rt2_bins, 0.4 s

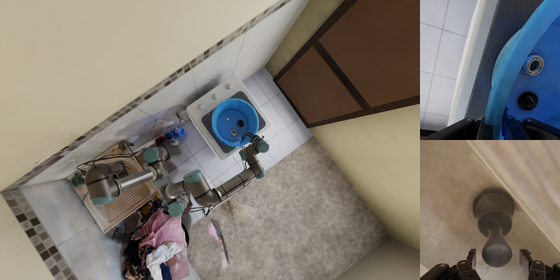R 496 -198 -66, 37 -24 -90, 51 86 -2, 62. L -780 -25 161, -12 -30 -95, 45 -87 21, 11. Camera -420 -67 1495, -3 -5 -100, -90 43 1

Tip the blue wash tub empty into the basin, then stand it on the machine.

0 101 114 201 169 123 146 75 129 128 159 128 129 128 255
